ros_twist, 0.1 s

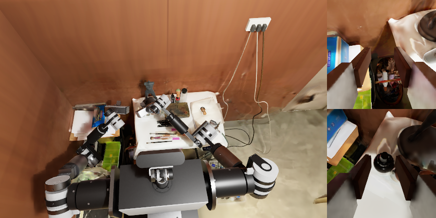R 599 99 98, 54 30 -79, 49 -87 1, 29. L 605 243 132, 61 -8 -79, -14 -99 0, 29. Camera -163 -2 1285, 53 -4 -84, -8 -100 -1

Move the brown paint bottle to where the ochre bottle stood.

right_twist: {linear: {x: -0.055, y: -0.111, z: 0.090}, angular: {x: 0.00, y: 0.00, z: -0.28}}
right_gripper: {position: 0.028}
left_twist: {linear: {x: 0.000, y: 0.000, z: 0.000}, angular: {x: 0.00, y: 0.00, z: 0.00}}
left_gripper: {position: 0.027}
